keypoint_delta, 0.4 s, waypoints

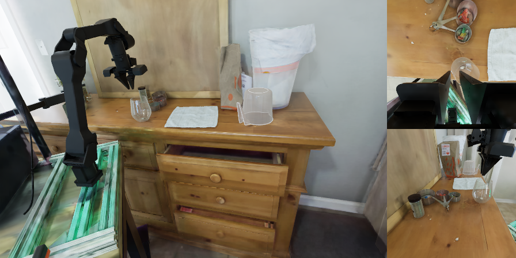R -307 194 845, 3 99 14, 97 1 -24, 17. Camera 351, -5 46 89, 100 10 0

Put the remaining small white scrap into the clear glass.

R425569592486499495497499511
